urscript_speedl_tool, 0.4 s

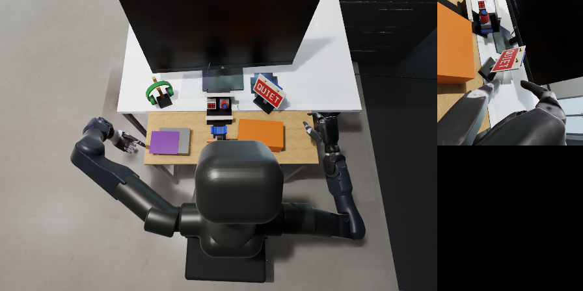R 346 890 409, -57 38 73, 21 -79 57, 31, tips 16 92 171, 17 139 186, 0 92 117, -19 97 119, -36 103 117. L -369 1066 356, 93 26 -24, -23 96 13, 23, tips -3 97 162, -2 140 175, 10 97 113, 24 100 112, 41 104 109. Camera 1138, -1 95 31, 100 1 0

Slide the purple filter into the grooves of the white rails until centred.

speedl(in_tool([0.000, 0.000, 0.000, 0.00, 0.00, 0.00]), a=5) # right
rq_move(176) # right
set_thumb([0.000, 0.000, 0.000]) # right
set_index([0.000, 0.000, 0.000]) # right
set_middle([0.000, 0.000, 0.000]) # right
set_ring([0.000, 0.000, 0.000]) # right
set_little([0.000, 0.000, 0.000]) # right
speedl(in_tool([0.006, 0.022, 0.007, 0.05, -0.07, -0.11]), a=5) # left
rq_move(181) # left
set_thumb([0.000, 0.000, 0.000]) # left
set_index([0.000, 0.000, 0.000]) # left
set_middle([0.000, 0.000, 0.000]) # left
set_ring([0.000, 0.000, 0.000]) # left
set_little([0.000, 0.000, 0.000]) # left
